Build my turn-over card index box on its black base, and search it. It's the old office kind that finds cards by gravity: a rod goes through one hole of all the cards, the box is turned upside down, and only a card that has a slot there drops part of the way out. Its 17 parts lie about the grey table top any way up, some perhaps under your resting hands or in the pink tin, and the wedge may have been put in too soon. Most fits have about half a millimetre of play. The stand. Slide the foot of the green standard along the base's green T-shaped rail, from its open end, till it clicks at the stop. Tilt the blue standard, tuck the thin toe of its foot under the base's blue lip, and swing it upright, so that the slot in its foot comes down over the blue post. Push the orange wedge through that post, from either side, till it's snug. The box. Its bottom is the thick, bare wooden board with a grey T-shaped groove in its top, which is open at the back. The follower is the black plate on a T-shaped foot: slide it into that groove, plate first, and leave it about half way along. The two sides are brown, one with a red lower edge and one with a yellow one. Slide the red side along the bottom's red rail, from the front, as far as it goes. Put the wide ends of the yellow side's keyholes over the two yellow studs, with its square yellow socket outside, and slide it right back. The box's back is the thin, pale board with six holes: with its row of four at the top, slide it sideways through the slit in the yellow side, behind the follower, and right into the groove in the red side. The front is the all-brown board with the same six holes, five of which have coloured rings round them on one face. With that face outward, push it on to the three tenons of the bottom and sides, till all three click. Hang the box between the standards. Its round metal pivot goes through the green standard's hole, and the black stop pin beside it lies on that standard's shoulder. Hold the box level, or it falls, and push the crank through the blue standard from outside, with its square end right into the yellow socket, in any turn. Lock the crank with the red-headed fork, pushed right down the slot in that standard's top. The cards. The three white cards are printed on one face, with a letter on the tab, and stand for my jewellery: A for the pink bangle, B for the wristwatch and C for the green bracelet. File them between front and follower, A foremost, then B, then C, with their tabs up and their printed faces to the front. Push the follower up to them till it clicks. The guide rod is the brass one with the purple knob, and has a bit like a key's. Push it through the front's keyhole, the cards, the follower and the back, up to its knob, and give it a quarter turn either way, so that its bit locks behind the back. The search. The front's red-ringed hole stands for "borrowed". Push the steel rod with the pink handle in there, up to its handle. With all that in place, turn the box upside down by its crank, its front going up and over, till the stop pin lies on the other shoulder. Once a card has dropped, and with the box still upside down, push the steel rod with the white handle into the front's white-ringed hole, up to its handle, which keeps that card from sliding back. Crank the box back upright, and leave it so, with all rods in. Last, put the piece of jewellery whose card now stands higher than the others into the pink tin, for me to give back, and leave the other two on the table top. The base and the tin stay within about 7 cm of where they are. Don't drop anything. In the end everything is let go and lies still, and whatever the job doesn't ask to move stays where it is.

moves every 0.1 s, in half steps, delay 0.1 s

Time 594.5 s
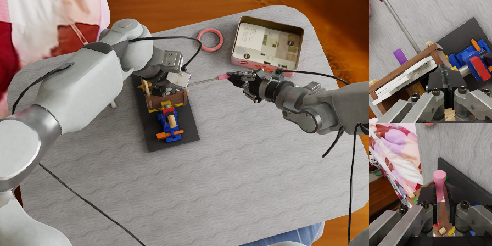C571 R526773379433553551515578439013e615654314 L491767364525596508477514404000e425661287

L497506495
L497506495
L499506496
L499506496
L497506495
L496506497
L499506496
L499506496
L496506497
L497506495
R492500497500500500504 L499506496
R487500496 L499506496
R487500496 L497506495
R492500499 L497506495
R494500499 L499506496
R490500498 L499506496
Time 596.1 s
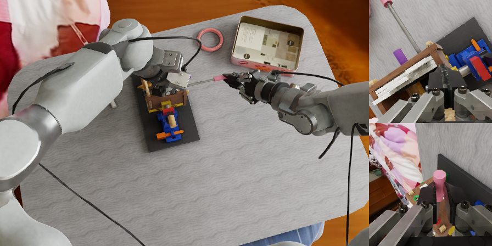C571 R524773378433553551515578439013e614654315 L491767364525596508477514404000e425661287

R488500498 L496506497
R490500498 L496506497
R496500499 L499506496
L499506496
L497506495
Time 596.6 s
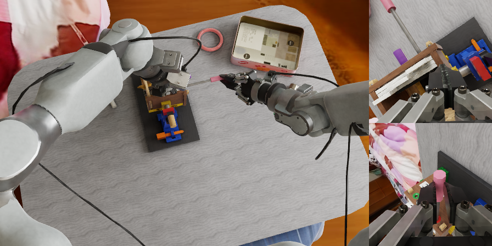C571 R522773377433553551515578439013e613654316 L491767364525596508477514404000e425661287

L497506495
L499506496
L499506496
L497506495
L498506498
L499506496
L497506495
L496506497
L499506496
L499506496
R488500498 L497506495
R475500493 L497506495
R465498490 L499506496
R466498488 L499506496
R468498488 L497506495
R467500490 L497506495
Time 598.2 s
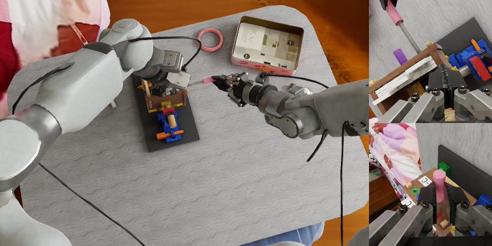C571 R516773376433554552515578439013e609655318 L491767364525596508477514404000e425661287

R469500490 L499506496
R473498491 L499506496
R479498492 L497506495
R487500496 L497506495
R489500496 L499506496
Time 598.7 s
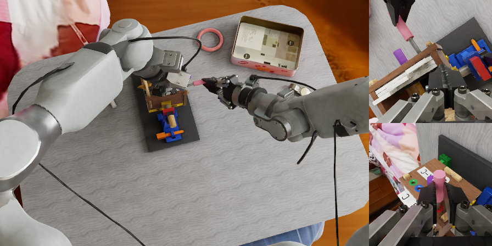C571 R509773374433554551515578439013e606655320 L491767364525596508477514404000e425661287

R489500496 L499506496
R487500496 L496506497
R487500496 L496506497
R485498495 L499506496
R485498493 L499506496
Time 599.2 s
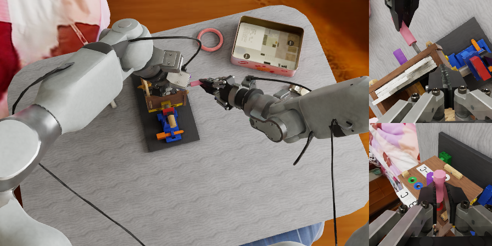C571 R508773374434554552515578439013e605656320 L491767364525596508477514404000e425661287

R487498494 L499506496
R487498492 L499506496
R487496492 L499506496
R487496492 L499506496
R487498492 L499506496
R487498492 L499506496
R487496494 L499506496
R487496494 L499506496
R487498492 L499506496
R487498492 L499506496
R487496492 L499506496
R487496492 L499506496
R487498492 L499506496
R493498495 L499506496
R497498495 L499506496
R499498496 L499506496
R503498496 L499506496
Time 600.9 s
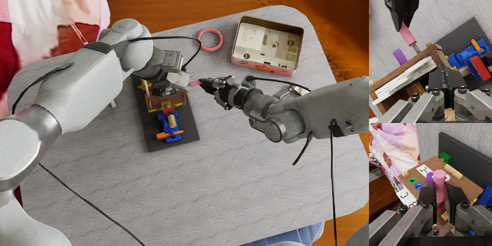C571 R507773374434554552514578439013e604656321 L490767364525596508477514404000e425661287

R508498499 L499506496
R508498501 L499506496
R506500501 L499506496
L499506496
L499506496
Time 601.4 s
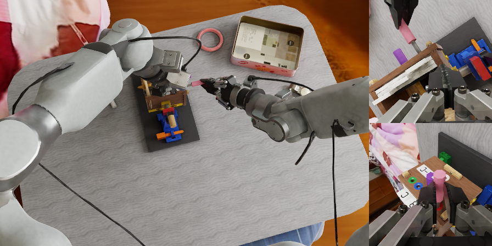C571 R508773373433553551515578439013e605656320 L491767364525596508477514404000e425661287

L499506496
L499506496
L499506496
L499506496
L499506496
L499506496
L499506496
L499506496
L499506496
L499506496
R500500500500500500490 L499506496
R502498498500504498490 L499506496
L499506496
R498498498500504498490 L499506496
L499506496
